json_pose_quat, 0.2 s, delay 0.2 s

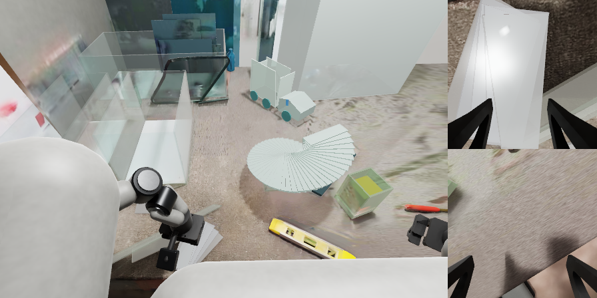R 270 -439 98, 35 -23 -91, -54 -84 0, 89. L 324 171 25, -1 -3 -100, 24 97 -3, 53. Base. Camera 65 58 650, 70 1 -71, -1 -100 -2
{"right": {"position": [0.270, -0.439, 0.098], "rotation": [0.061, 0.937, -0.277, 0.204], "gripper": 0.089}, "left": {"position": [0.324, 0.171, 0.025], "rotation": [0.002, -0.121, -0.993, 0.013], "gripper": 0.053}, "base": [0.000, 0.000, 0.000]}

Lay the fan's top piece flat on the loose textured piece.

{"left": {"position": [0.325, 0.169, 0.025], "rotation": [0.000, -0.120, -0.993, 0.016], "gripper": 0.055}}
